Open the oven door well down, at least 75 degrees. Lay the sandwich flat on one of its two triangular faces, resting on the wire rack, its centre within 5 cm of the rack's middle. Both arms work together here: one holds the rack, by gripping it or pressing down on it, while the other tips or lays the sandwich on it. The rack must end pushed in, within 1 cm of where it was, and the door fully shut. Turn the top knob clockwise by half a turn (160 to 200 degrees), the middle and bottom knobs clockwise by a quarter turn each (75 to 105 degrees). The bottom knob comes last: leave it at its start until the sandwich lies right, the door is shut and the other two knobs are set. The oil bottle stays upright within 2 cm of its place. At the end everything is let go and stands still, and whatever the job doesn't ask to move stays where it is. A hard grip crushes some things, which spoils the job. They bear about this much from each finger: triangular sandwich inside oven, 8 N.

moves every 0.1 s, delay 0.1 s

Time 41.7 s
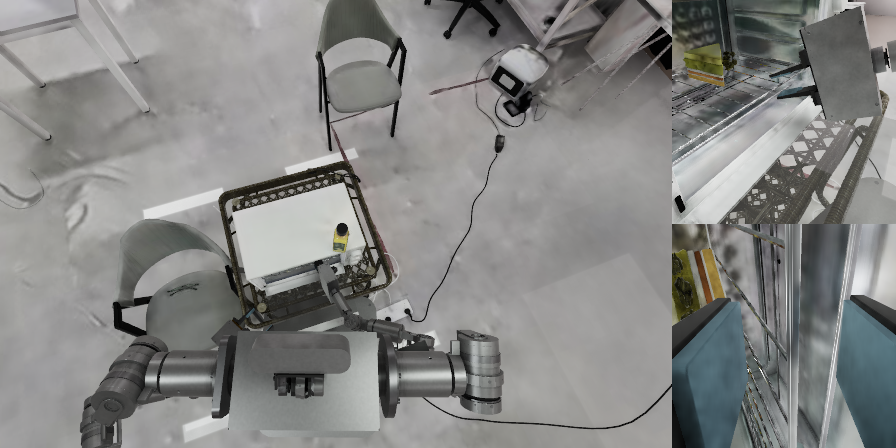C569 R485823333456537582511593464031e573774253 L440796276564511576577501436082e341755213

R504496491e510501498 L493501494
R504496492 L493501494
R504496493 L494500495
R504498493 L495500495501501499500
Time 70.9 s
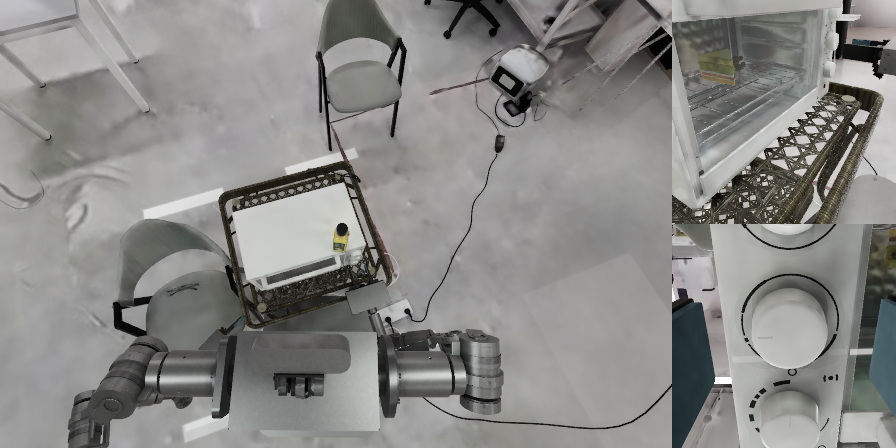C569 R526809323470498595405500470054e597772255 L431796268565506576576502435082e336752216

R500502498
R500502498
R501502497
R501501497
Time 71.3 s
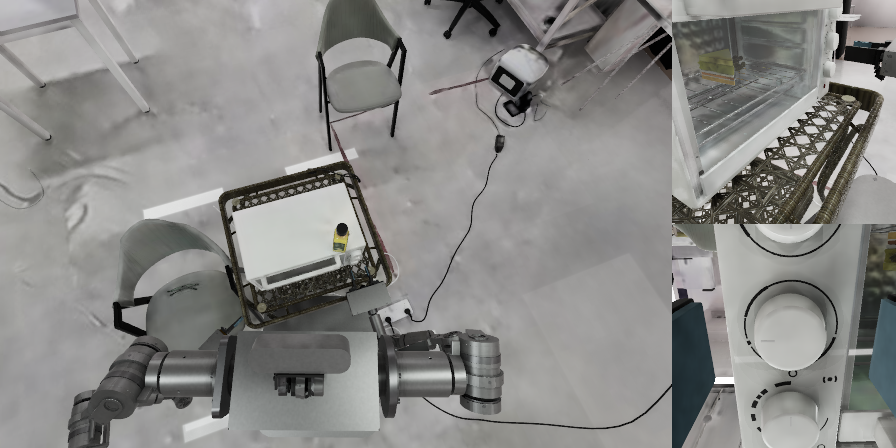C569 R526810322470498595405500470054e597773254 L431796268565506576576502435082e336752216

R501501498
R501502498
R500502498
R500502498
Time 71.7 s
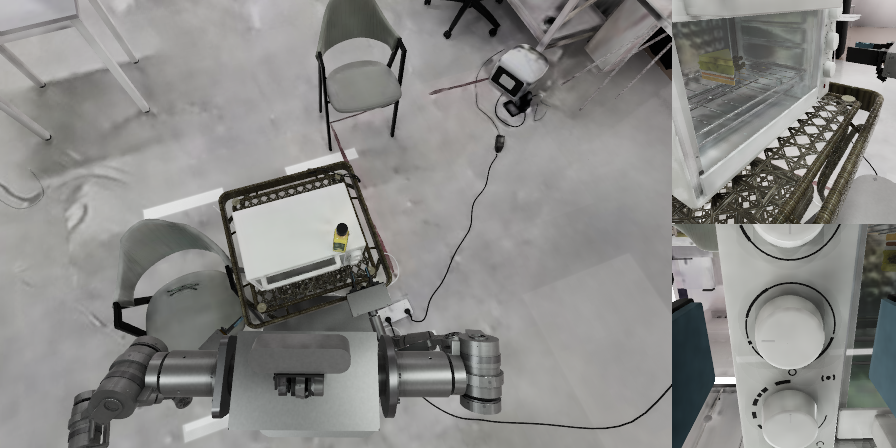C569 R526811321470498595405500470054e597773254 L431796268565506576576502435082e336752216

R501502498
hold
hold
hold
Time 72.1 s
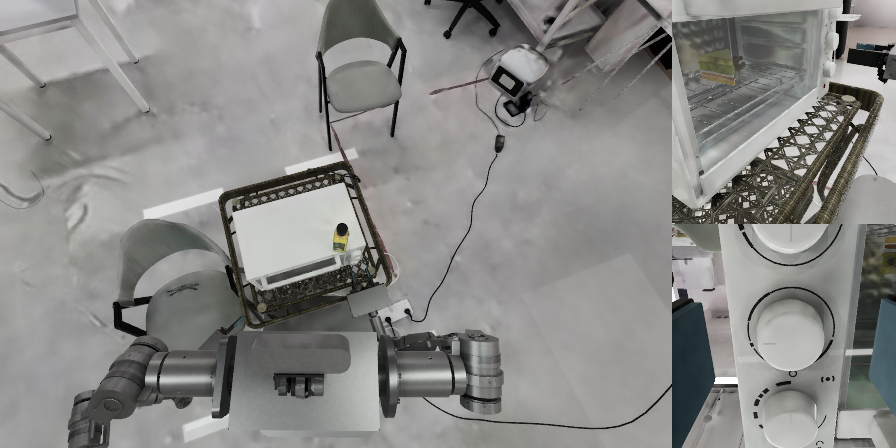C569 R527811321470498595405500470054e597773253 L431796268565506576576502435082e336752216

hold
R500500499507500478500
R500500499514500456500
R500500500516501450500
R500500500516501450500
R500500500516500450500
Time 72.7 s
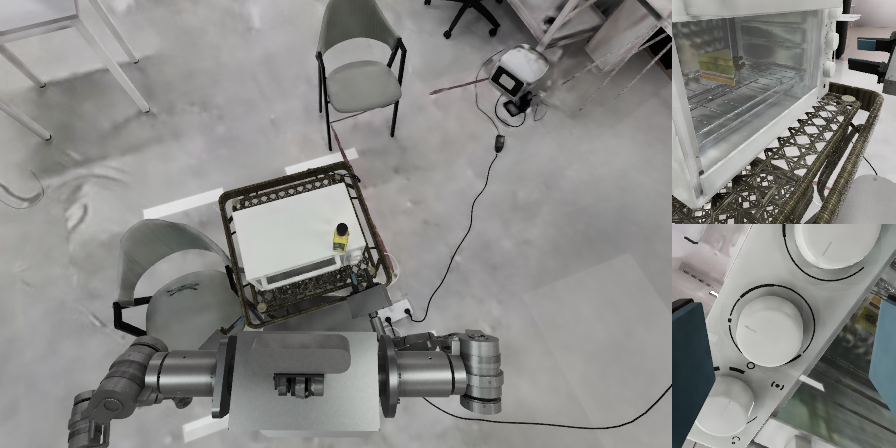C569 R526812320470499595425562477054e597773253 L431796268565506576576502435082e336752216

R500500500517500449500
R500500500517501450500
R500500500516501450500
R500500500516501450500
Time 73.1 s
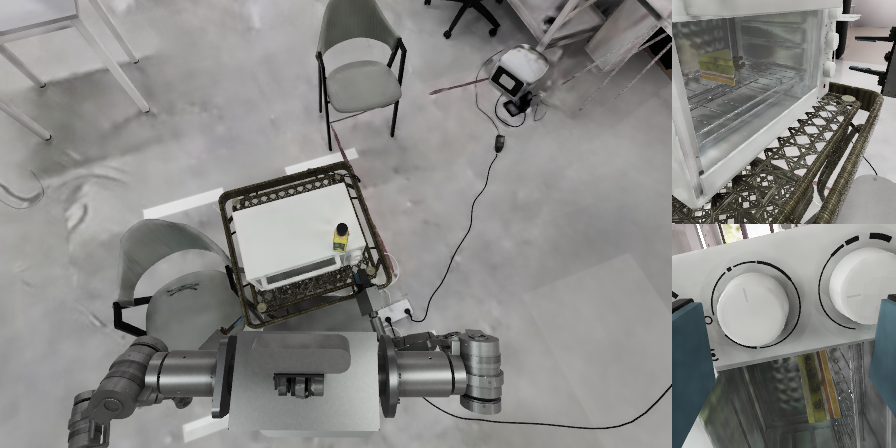C569 R526812320470499595492600499054e597773254 L431796268565506576576502435082e336752216

R500499500516500450500
R500500500516500450500
R500500501516501450500
R500500500516501450500
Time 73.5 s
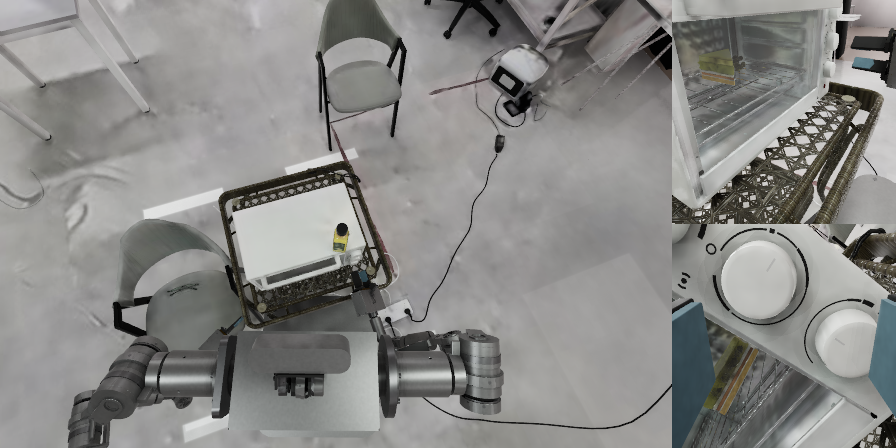C569 R526812320470499595564574521054e597773255 L431796268565506576576502435082e336752216

R500500500516500450500
R499503502512500465500
R498505504507500480500
R498506504505500483500
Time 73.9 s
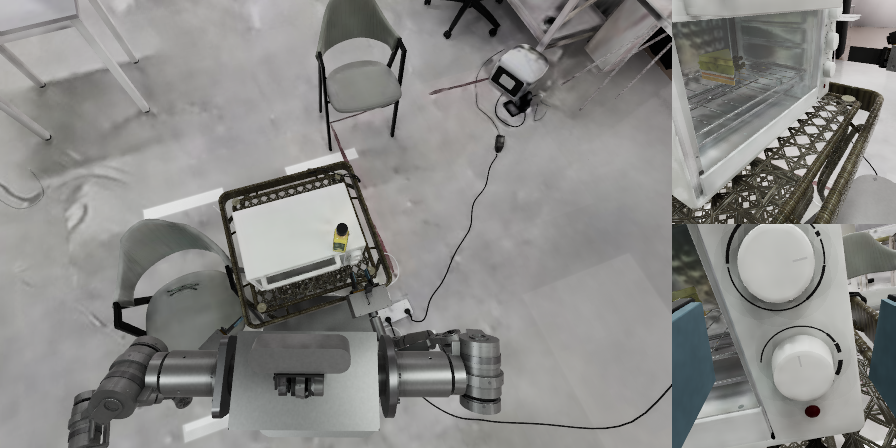C569 R526812321470499595594519530054e596773255 L431796268565506576576502435082e336752216

R498506504505500484500
R498507504506500484500
R498507504506500484500
R498506504505500484500
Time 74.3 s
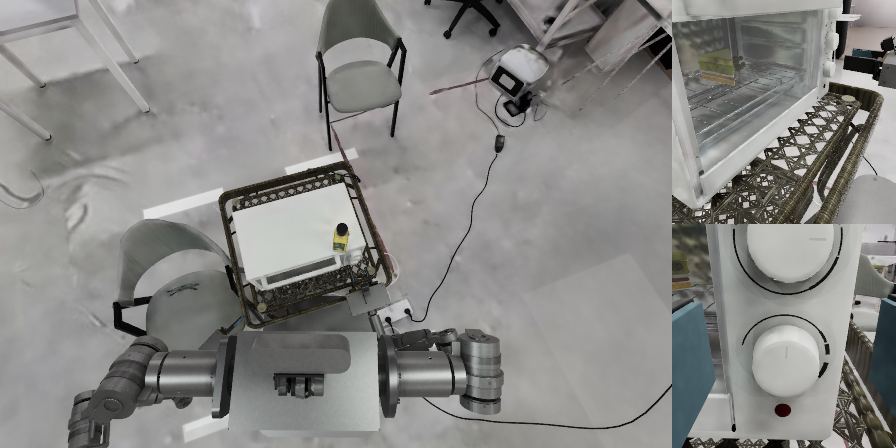C569 R526815322470499595595493530054e593773256 L431796268565506576576502435082e336752216

R499506504505501483500
R499506504505501483500
R498506504505500484500
R498507505506500484500
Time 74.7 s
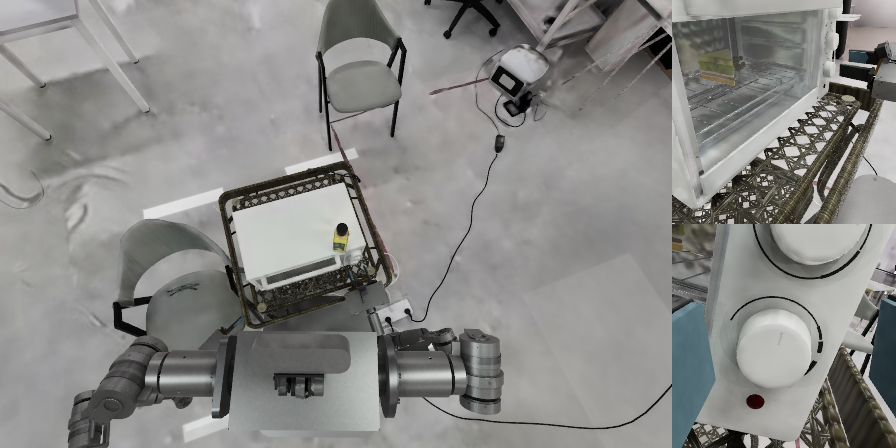C569 R525818324470499596590467528054e590773256 L431796268565506576576502435082e336752216

R498507505506500484500
R497506504505500484500
R498506504505500484500
R498506505505500484500
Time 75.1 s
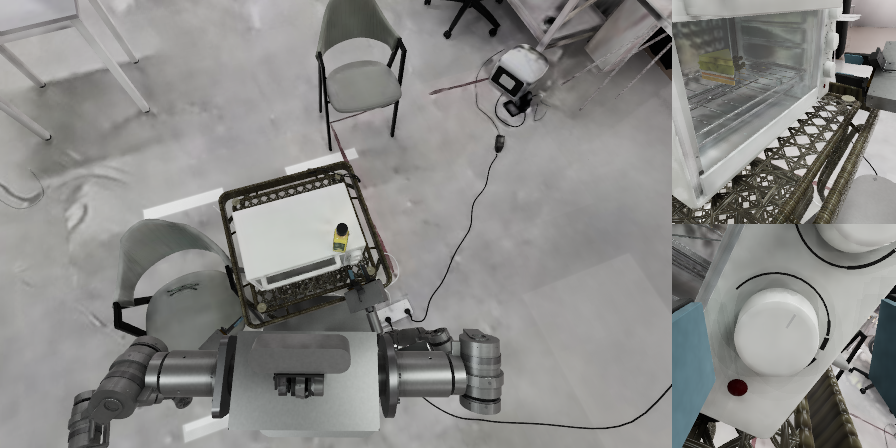C569 R524821326470499595579444524054e587773257 L431796268565506576576502435082e336752216

R497505506505500485500
R496503510503500492500
R496501513
R495499513501500499500
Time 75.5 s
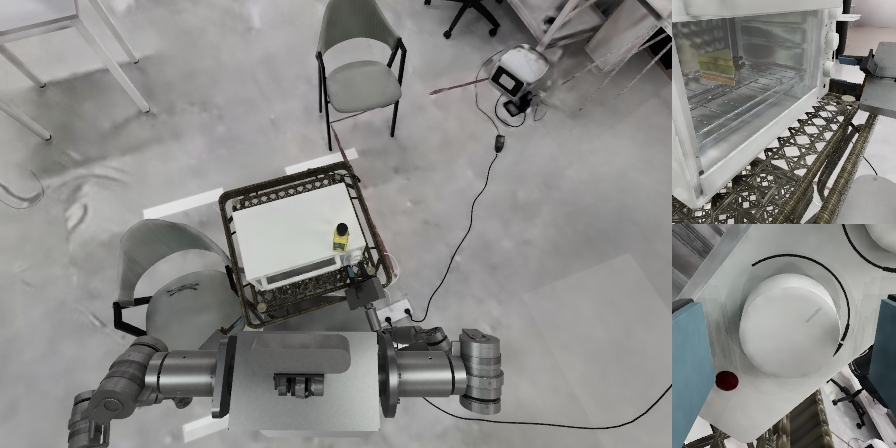C569 R523823329470499595569430521054e583773257 L431796268565506576576502435082e336752216

R496499511
R498500505500500499495
R499500501500500499495
R500500500500500500491
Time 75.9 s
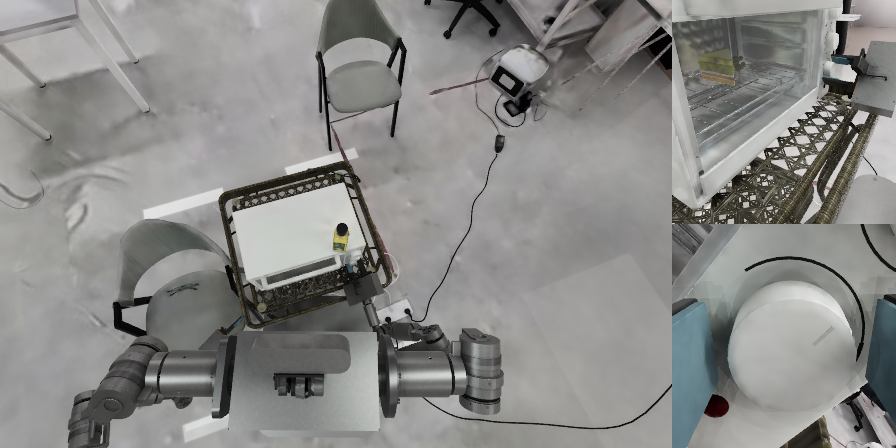C569 R522823333470499595568429520050e581773259 L431796268565506576576502435082e336752216

R500500500500500500491
R500500500500500500491
R500500500500500500491
R500500501500500500494
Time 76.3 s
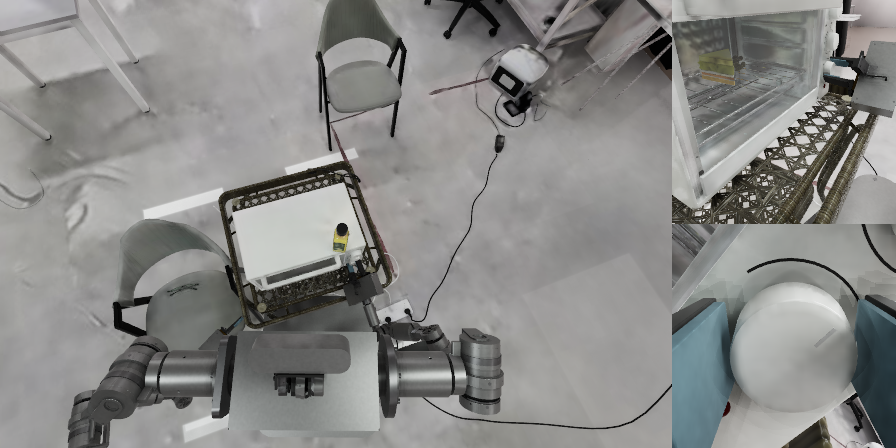C569 R522823333470499595568429520039e581773259 L431796268565506576576502435082e336752216

R500500500500500500495
R500500500500500500495
R500500500500500500495
R500500500493500521505
R500500500486500543500
R500500500484499548500
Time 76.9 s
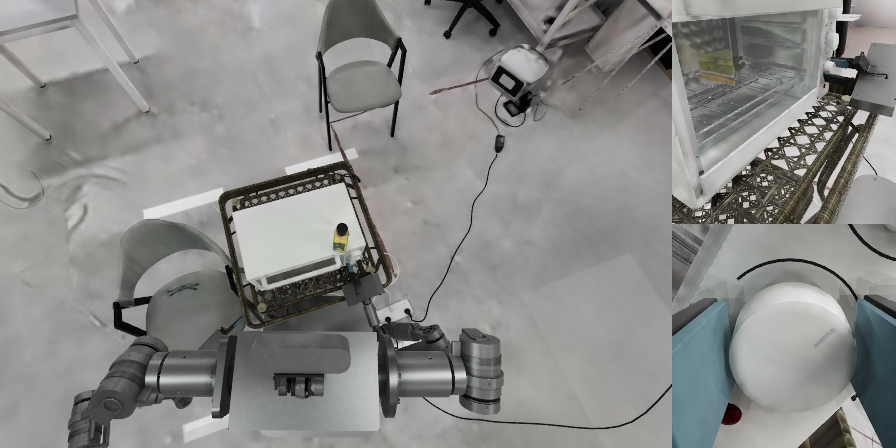C569 R522823333470499595582448525039e581773259 L431796268565506576576502435082e336752216

R500500500484499548500
R500500500484500548500
R500501500485500548500
R500500500485499548500
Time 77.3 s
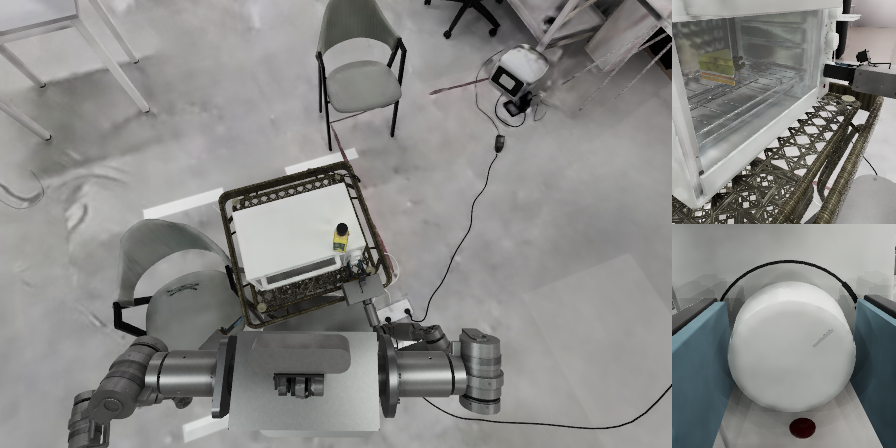C569 R522823333470499595593524529039e582773259 L431796268565506576576502435082e336752216

R500500500484499548500
R500500500491500527515
R500500500498500505515
R499500500500500500507
